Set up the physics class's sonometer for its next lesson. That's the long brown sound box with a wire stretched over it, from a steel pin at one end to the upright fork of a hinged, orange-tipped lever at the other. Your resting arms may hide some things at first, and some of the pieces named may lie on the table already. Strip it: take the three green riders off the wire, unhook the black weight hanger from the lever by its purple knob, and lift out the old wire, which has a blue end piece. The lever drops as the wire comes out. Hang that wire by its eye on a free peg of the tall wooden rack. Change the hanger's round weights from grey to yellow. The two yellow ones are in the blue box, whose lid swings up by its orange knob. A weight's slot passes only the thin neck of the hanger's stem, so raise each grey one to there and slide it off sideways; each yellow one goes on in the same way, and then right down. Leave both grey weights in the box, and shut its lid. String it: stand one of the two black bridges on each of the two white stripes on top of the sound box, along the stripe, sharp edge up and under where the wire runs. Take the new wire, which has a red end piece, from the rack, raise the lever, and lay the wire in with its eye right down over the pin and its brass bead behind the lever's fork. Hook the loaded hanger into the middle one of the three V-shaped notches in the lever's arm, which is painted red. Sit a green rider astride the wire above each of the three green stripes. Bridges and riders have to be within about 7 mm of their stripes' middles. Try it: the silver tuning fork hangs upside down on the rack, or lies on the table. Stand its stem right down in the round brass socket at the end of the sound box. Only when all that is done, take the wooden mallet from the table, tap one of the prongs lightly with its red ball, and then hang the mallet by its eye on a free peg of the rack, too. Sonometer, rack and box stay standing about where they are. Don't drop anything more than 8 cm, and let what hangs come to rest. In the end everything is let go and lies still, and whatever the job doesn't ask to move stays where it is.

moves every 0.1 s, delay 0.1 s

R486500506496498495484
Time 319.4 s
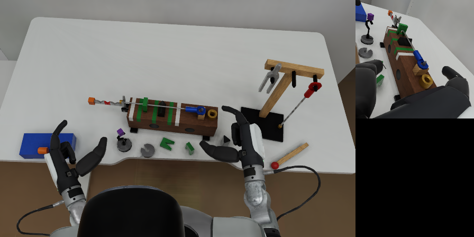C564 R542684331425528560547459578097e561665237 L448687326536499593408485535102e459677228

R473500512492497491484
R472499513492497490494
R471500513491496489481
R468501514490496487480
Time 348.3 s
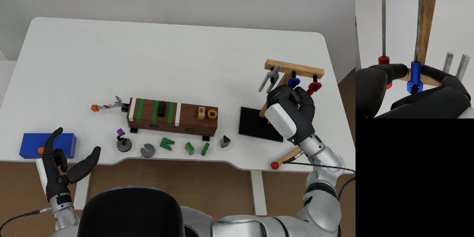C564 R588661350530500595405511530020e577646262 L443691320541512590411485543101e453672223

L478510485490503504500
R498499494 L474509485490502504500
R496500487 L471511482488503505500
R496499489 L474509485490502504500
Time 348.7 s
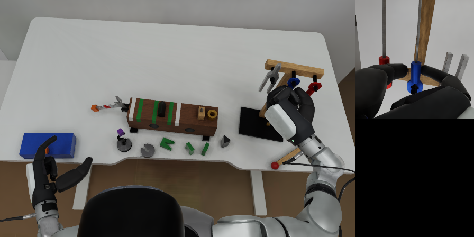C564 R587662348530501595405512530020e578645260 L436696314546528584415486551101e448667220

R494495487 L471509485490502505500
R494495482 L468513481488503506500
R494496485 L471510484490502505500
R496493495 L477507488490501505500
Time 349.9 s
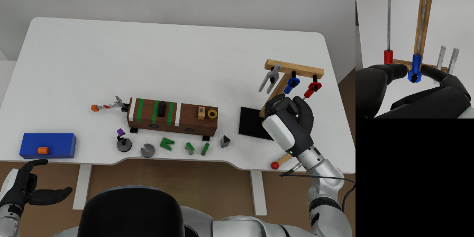C564 R585661342530499595405511530021e580642254 L426708301552569550429502571101e433652220

L488506505500497502500
L487507504500497502500
L487506503500498502500
L487506503500498502500
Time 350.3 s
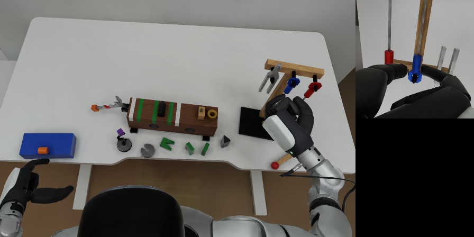C564 R585661342530499595405511530021e580642254 L426711303552569550429503570101e432654221

L488506503501498502500
L489503502500498502500
L490501501500498502500
L489498501500498503500
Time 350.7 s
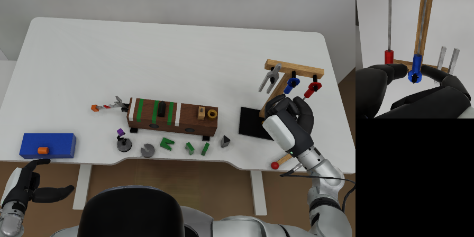C564 R585661342530499595405512530021e580642254 L426713304552569550429503571101e433655223

L489497501501497502500
L489497501501497502500
L489496502501497502500
L490497502501498502500
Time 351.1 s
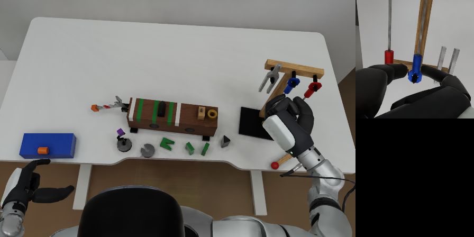C564 R585661342530499595405512530021e580642254 L425713304552569550429502570101e433655223

L492498501
L495499500
L498498501
hold
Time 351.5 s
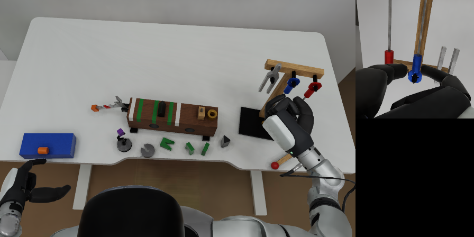C564 R585661342530499595405512530021e580642254 L423712304550570552428501569101e432655223

hold
hold
L501497503
L501493506
L501491508
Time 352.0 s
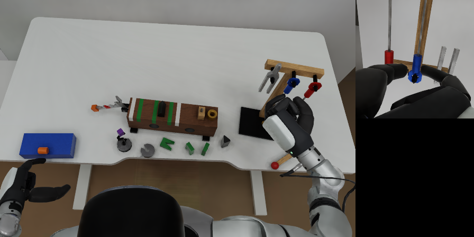C564 R585661342530499595405512530021e580642254 L423712304549570551428500569101e432655223

L501489510
L501485512
L501480515
L501473523
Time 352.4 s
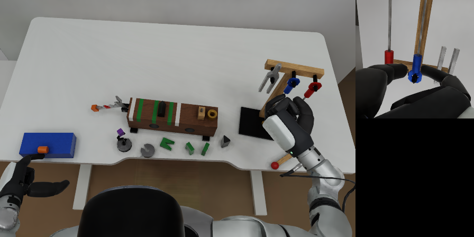C564 R585661342530499595405512530021e580642254 L423708308549571550428501569101e430654225

L502470528
L502477526
L501485520
L501491518
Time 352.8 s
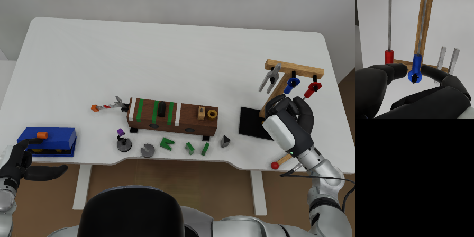C564 R585661342530499595405512530021e580642254 L423699317549570552428500569100e427652230

L501493517
L501495518
L500499517
L499502517
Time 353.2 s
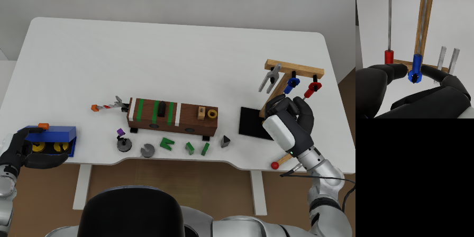C564 R585661342530499595405512530021e580642254 L423696324550569552428500569100e425653236

L499503517
L499505517
L499507517
L499506518
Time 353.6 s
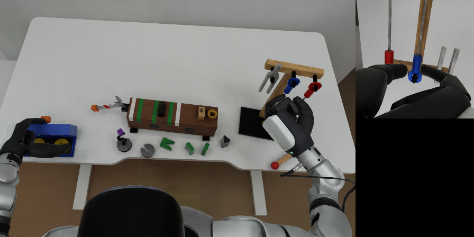C564 R585661342530499595405512530021e580642254 L423696331551568552428501569100e424654242

L498506517
L498506510
L498501509
L499497509
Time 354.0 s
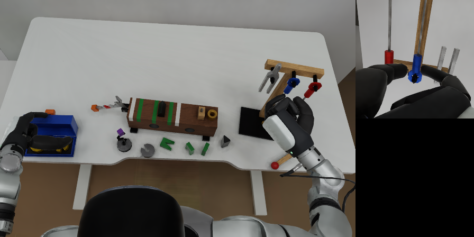C564 R585661342530499595405512530021e580642254 L423698335551569551428502569100e424655248

L499495511
L498495509
L498496509
L499495509
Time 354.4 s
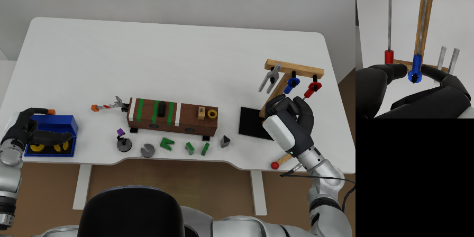C564 R585661342530499595405512530021e580642254 L423697339551569551428502570100e424655251

L499494509
L499495508
L499496506
L499497503
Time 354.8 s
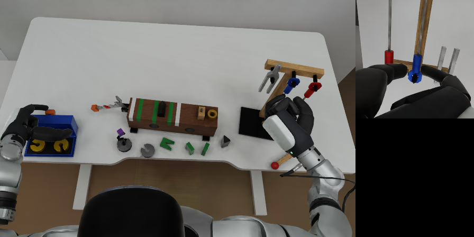C564 R585661342530499595405512530021e580642254 L423696341551569551428502569100e424655253

L499497502
L499496503
L500496503
L500496503
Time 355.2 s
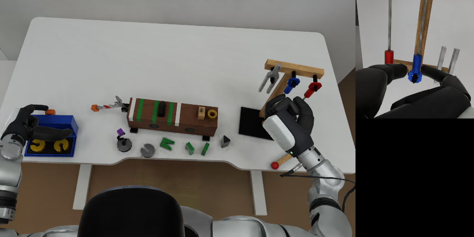C564 R585661342530499595405512530021e580642254 L423696341551570550428502570100e424655253

L499497502
L500497502
L500498501
hold
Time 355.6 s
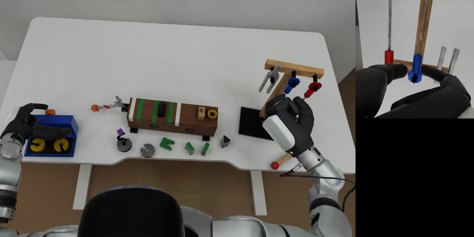C564 R585661342530499595405512530021e580642254 L423695341551570551428502570100e424655253

hold
hold
L515501499500501501480
L530503497500502501480
L535505495499502501494
